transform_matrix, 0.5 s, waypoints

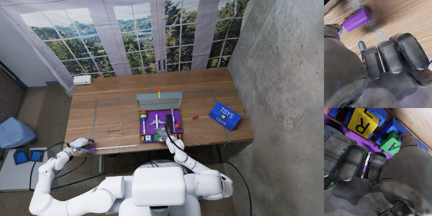R 397 21 44, -3 16 -99, -100 -4 2, 34, tips -46 -145 242, -43 -188 242, -15 -141 140, 8 -146 132, 23 -149 128. L 319 499 46, 2 -21 -98, 100 10 0, 40, tips -65 136 233, -65 186 233, -27 144 136, -6 144 133, 13 147 129. Camera -112 -8 1353, 51 0 -86, 0 -100 0
right matrix: 0.040 -0.999 -0.026 0.397 -0.986 -0.044 0.163 0.021 -0.164 0.019 -0.986 0.044; gripper: 0.034; thumb: -0.046 -0.145 0.242; index: -0.043 -0.188 0.242; middle: -0.015 -0.141 0.140; ring: 0.008 -0.146 0.132; little: 0.023 -0.149 0.128
left matrix: -0.096 0.995 0.023 0.319 0.972 0.098 -0.213 0.499 -0.214 0.002 -0.977 0.046; gripper: 0.040; thumb: -0.065 0.136 0.233; index: -0.065 0.186 0.233; middle: -0.027 0.144 0.136; ring: -0.006 0.144 0.133; little: 0.013 0.147 0.129

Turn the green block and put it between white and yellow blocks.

right matrix: 0.039 -0.999 -0.029 0.397 -0.986 -0.043 0.164 0.021 -0.165 0.022 -0.986 0.043; gripper: 0.046; thumb: -0.048 -0.141 0.243; index: -0.045 -0.193 0.243
left matrix: -0.096 0.995 0.023 0.319 0.972 0.099 -0.213 0.499 -0.215 0.002 -0.977 0.046; gripper: 0.039
